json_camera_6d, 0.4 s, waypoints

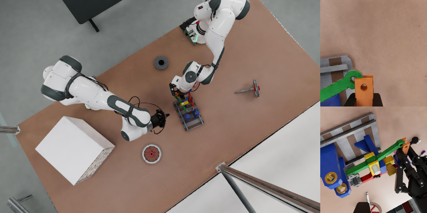R 48 57 1222, 68 -29 67, -20 -96 -21, 0. L 144 -96 1386, -10 21 97, -25 -95 18, 19. Camera 1466, -1 -18 -98
{"right": {"position": [0.048, 0.057, 1.222], "rotation": [-0.706, -0.008, 0.708, -0.203, -0.956, -0.213], "gripper": 0.000}, "left": {"position": [0.144, -0.096, 1.386], "rotation": [-0.961, 0.229, -0.153, -0.255, -0.951, 0.178], "gripper": 0.019}}

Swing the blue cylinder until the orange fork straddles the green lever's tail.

{"right": {"position": [0.048, 0.057, 1.222], "rotation": [-0.706, -0.008, 0.708, -0.203, -0.956, -0.213], "gripper": 0.000}, "left": {"position": [0.139, -0.090, 1.384], "rotation": [-0.916, 0.362, -0.172, -0.388, -0.909, 0.154], "gripper": 0.000}}
